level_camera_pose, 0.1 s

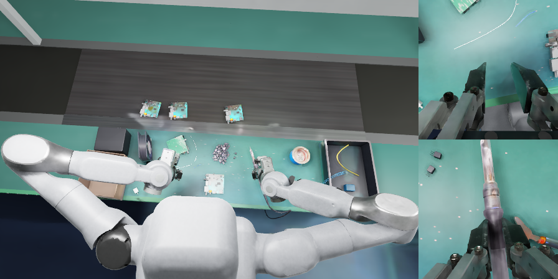R 231 1206 255, -4 92 39, 97 -5 23, 16. L -142 1094 220, 7 97 25, 96 0 -27, 27. Camera 1263, 0 95 32, 100 0 0
R558801314496592539597495523016 L464773305507597525596500473027

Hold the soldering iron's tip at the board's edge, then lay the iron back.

R557801311490593535590493543000 L464773305507597525596500473028
